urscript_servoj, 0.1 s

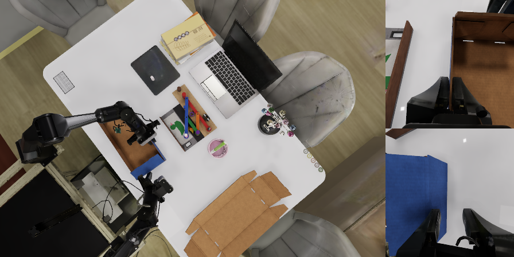R joints 12 95 -46 51 27 -19, 312 -133 44, 28 46 -85, -4 -87 -48, 32. L joints -21 136 -102 -44 61 94, 412 3 31, -4 -63 -77, -100 8 -2, 2. Camera 533 -142 1063, 6 7 -100, 77 -64 0
servoj([0.2026, 1.6521, -0.8036, 0.8836, 0.4649, -0.3253]) # right
rq_move(163) # right
servoj([-0.3752, 2.3783, -1.7794, -0.7654, 1.0617, 1.6469]) # left
rq_move(248) # left

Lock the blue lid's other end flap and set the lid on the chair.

servoj([0.3214, 1.6663, -0.8700, 0.6644, 0.4376, -0.0470]) # right
rq_move(166) # right
servoj([-0.4052, 2.4170, -1.7534, -0.7564, 1.0271, 1.6102]) # left
rq_move(255) # left
